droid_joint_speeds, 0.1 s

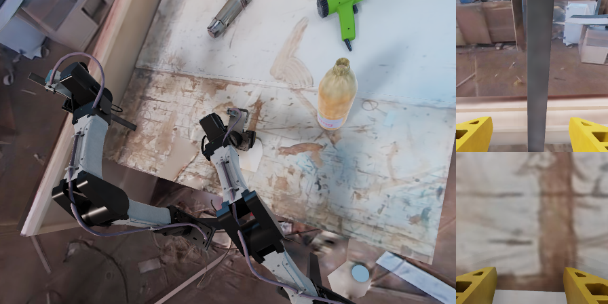R joints 52 137 108 -37 22 40, 384 167 13, 51 7 -86, 14 -99 0, 48. L joints 43 97 82 -8 -52 -17, 255 645 302, -12 97 -23, 99 11 -3, 58. Camera 206 -146 833, 11 38 -92, 40 -86 -31

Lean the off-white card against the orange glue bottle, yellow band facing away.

[0.00, 0.00, -0.01, 0.00, 0.00, 0.00, 0.49, 0.01, 0.01, 0.01, 0.00, -0.01, 0.03, 0.38]
